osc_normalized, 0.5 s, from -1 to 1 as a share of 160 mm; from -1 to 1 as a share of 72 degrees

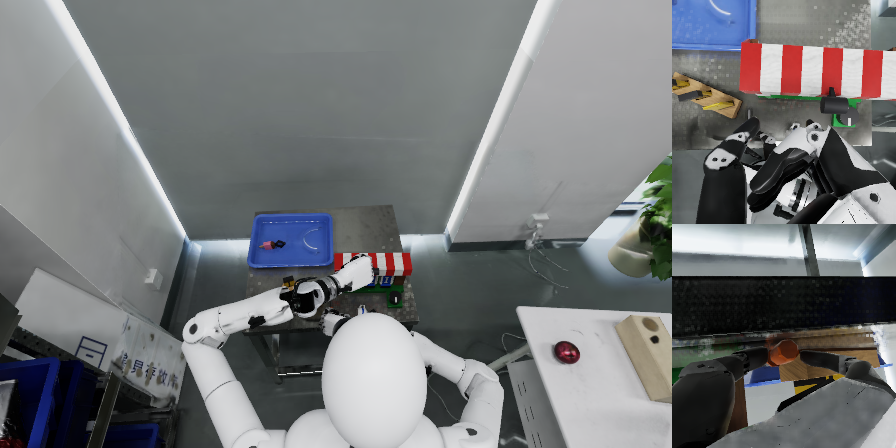R 426 68 10, 74 31 -59, -28 95 14, 25, tips -5 113 211, -5 155 204, -15 117 145, -33 120 143, -51 125 142. L 469 -8 235, 38 -1 -92, 4 -100 3, 44, tips 86 93 178, 88 166 183, 74 120 126, 90 121 117, 107 125 111. Camera -59 52 1117, 62 -1 -78, -1 -100 0

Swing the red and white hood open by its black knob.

[0.001, -0.002, 0.000, 0.000, 0.000, 0.000, 0.38, 0.000, 0.000, 0.000, 0.000, 0.000, 0.000, 0.000, 0.000, 0.000, 0.000, 0.000, 0.000, 0.000, 0.000, 0.000, 0.023, -0.360, -0.202, 0.002, 0.060, -0.037, 0.03, 0.000, 0.000, 0.000, 0.000, 0.000, 0.000, 0.000, 0.000, 0.000, 0.000, 0.000, 0.000, 0.000, 0.000, 0.000]
